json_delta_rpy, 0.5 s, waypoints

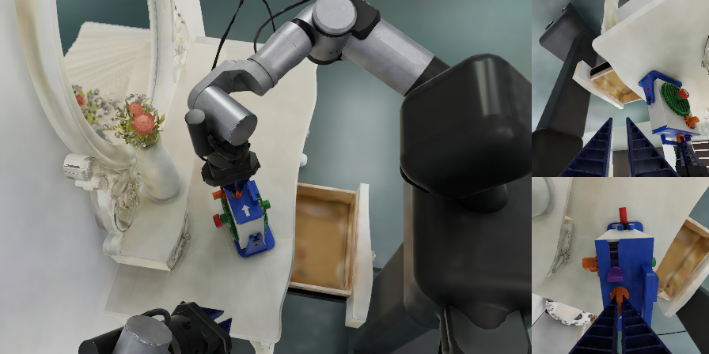R 415 -123 230, 0 -3 -100, -89 -46 2, 7. L 387 170 250, -27 -42 -87, 84 -54 0, 20. Camera 280 334 1124, 7 -49 -87, -99 -14 0

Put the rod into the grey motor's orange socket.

{"right": {"position": {"x": 0.3, "y": -1.5, "z": -0.1}, "rotation": {"roll": 0.0, "pitch": -0.1, "yaw": 0.0}, "grip": 0.21}, "left": {"position": {"x": 0.1, "y": -0.2, "z": 0.2}, "grip": 0.20}}
